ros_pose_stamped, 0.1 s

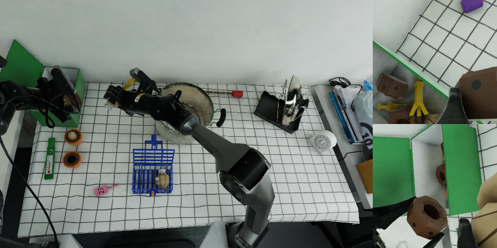R 419 95 211, 48 64 -59, -13 -62 -77, 46. L 430 229 189, 47 -37 -80, -83 -50 -26, 58. Camera -1 12 864, 44 -19 -88, -10 -98 16
right_pose: {position: {x: 0.4187, y: 0.0954, z: 0.2109}, orientation: {x: -0.878, y: 0.164, z: -0.200, w: 0.404}}
right_gripper: {position: 0.0460}
left_pose: {position: {x: 0.4297, y: 0.2289, z: 0.1887}, orientation: {x: 0.807, y: -0.498, z: 0.316, w: 0.037}}
left_gripper: {position: 0.0580}

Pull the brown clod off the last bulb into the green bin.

right_pose: {position: {x: 0.4231, y: 0.0985, z: 0.2087}, orientation: {x: -0.878, y: 0.104, z: -0.260, w: 0.387}}
right_gripper: {position: 0.0000}
left_pose: {position: {x: 0.4665, y: 0.2566, z: 0.1766}, orientation: {x: 0.797, y: -0.539, z: 0.274, w: -0.008}}
left_gripper: {position: 0.0180}
